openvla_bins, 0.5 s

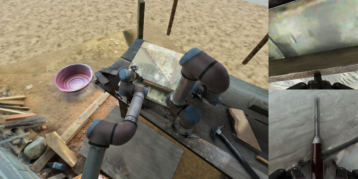R 593 31 1288, 18 45 87, 53 71 -47, 57. L 62 -107 1302, 45 1 89, -74 -56 38, 0. Camera 1102, 0 -56 -83

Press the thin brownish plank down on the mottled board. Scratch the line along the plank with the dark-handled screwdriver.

128 128 128 128 128 127 0 128 130 130 128 128 128 0
